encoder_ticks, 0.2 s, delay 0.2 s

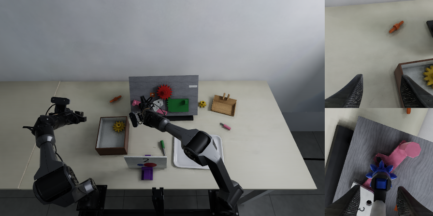R joints 58 127 -98 -43 34 -34, 431 84 134, 69 22 -69, 61 32 72, 46. L joints 31 74 -52 -41 45 62, 321 393 239, 71 -8 -70, -11 -99 0, 47. Camera -168 -41 1030, 56 3 -83, 4 -100 -1
2708,3495,928,1560,2432,1660,46,2395,2884,1460,1583,2554,2755,47

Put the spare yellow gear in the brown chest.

2613,3374,998,1723,2520,1551,47,2395,2884,1460,1583,2554,2755,47
